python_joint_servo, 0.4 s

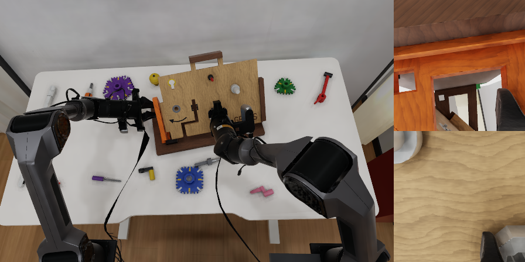R joints 47 123 -64 72 -29 45, 409 -18 117, 75 16 -64, -63 -13 -77, 34. L joints 7 138 -78 -77 53 -30, 454 180 74, 25 -78 -57, 97 20 15, 23. Camera 14 -10 873, 41 6 -91, 2 -100 -6
right.servo_j([0.812, 2.152, -1.120, 1.249, -0.511, 0.784])
right.gripper.move(0.034)
left.servo_j([0.119, 2.402, -1.360, -1.343, 0.926, -0.528])
left.gripper.move(0.023)

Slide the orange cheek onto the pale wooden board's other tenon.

right.gripper.move(0.000)
left.servo_j([0.091, 2.400, -1.361, -1.360, 0.917, -0.547])
left.gripper.move(0.000)
